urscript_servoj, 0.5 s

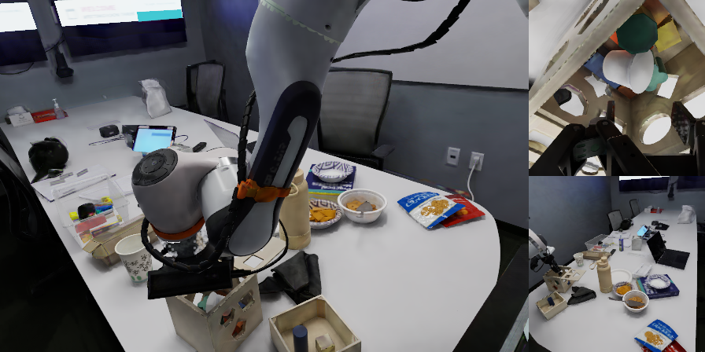R joints 30 37 3 -111 -42 147 105, 543 308 123, 24 -21 -95, 61 79 -2, 56. Camera 37 523 613, 71 -56 -43, -65 -75 -10
servoj([0.5183, 0.6412, 0.0598, -1.9440, -0.7340, 2.5673, 1.8297])
rq_move(93)

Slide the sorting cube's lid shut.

servoj([0.1754, 0.4742, 0.2681, -2.0565, -0.3213, 2.5159, 1.2790])
rq_move(255)
